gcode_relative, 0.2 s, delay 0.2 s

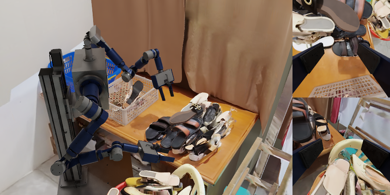R 395 -405 163, 94 -1 -35, 9 -96 27, 86. L 477 48 240, 22 -39 -89, -83 -56 4, 73. Camera 113 -1492 1312, 12 82 -56, 99 -14 0

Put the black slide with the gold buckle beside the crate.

T2 G91 G1 X37.2 Y-11.9 Z7.0 A-0.4 B-5.4 C-2.9 S73.3
